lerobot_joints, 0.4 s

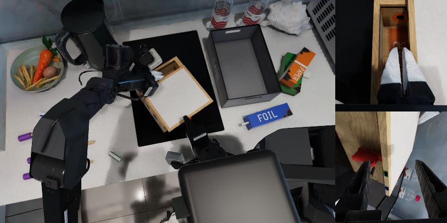R joints 62 114 -24 -74 -54 -86, 291 -59 129, 90 15 -42, 40 14 91, 47. L joints -29 130 -107 12 -25 35, 477 -12 113, 26 -72 -65, -94 -34 0, 0. Camera 162 40 743, 29 -7 -96, -24 -97 0
{"right_j1.pos": 62.4, "right_j2.pos": 113.6, "right_j3.pos": -24.2, "right_j4.pos": -74.3, "right_j5.pos": -54.0, "right_j6.pos": -85.8, "right_grip.pos": 47, "left_j1.pos": -28.8, "left_j2.pos": 130.1, "left_j3.pos": -106.8, "left_j4.pos": 11.7, "left_j5.pos": -24.8, "left_j6.pos": 34.9, "left_grip.pos": 0}

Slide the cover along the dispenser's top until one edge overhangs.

{"right_j1.pos": 62.4, "right_j2.pos": 113.6, "right_j3.pos": -24.2, "right_j4.pos": -74.3, "right_j5.pos": -54.0, "right_j6.pos": -85.8, "right_grip.pos": 46, "left_j1.pos": -29.2, "left_j2.pos": 126.1, "left_j3.pos": -102.2, "left_j4.pos": 10.8, "left_j5.pos": -24.1, "left_j6.pos": 34.3, "left_grip.pos": 0}
